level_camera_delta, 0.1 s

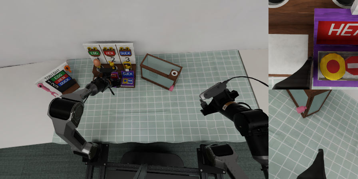R 266 602 212, -8 79 60, 85 -26 46, 65. L -222 818 410, 2 88 47, 100 1 -7, 80. Camera 850, -9 91 40, 100 9 0

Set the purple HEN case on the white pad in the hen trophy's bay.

R500500500500500500501 L504491508503501499459
